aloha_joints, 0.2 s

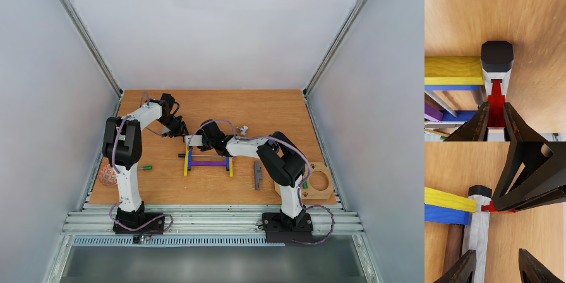R joints 46 116 69 8 0 -63, 380 77 74, 55 55 -63, 72 7 69, 36. L joints -12 122 91 -52 30 -103, 402 133 62, -1 -51 -86, 100 -2 0, 13. Camera -107 4 858, 51 0 -86, 0 -100 0
[-0.206, 2.134, 1.593, -0.914, 0.522, -1.791, 0.14, 0.798, 2.033, 1.210, 0.147, 0.008, -1.101, 0.39]

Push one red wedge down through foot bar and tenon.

[-0.206, 2.148, 1.579, -0.885, 0.521, -1.795, 0.00, 0.798, 2.033, 1.210, 0.147, 0.008, -1.101, 0.39]
